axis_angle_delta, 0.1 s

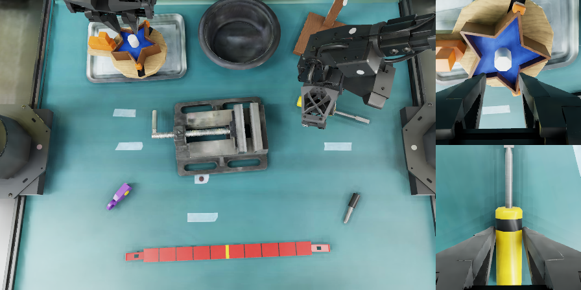R 99 -214 20, -11 -32 -94, -95 31 0, 22. L 232 194 120, 1 -1 -100, -11 -99 1, 30. Camera -139 0 674, 23 2 -97, 0 -100 -2

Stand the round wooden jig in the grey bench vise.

right position: 0.0 0.0 0.0; gripper: 0.0
left position: -0.1 0.0 -3.3; rotation: 0.73 0.68 -0.04 0.8
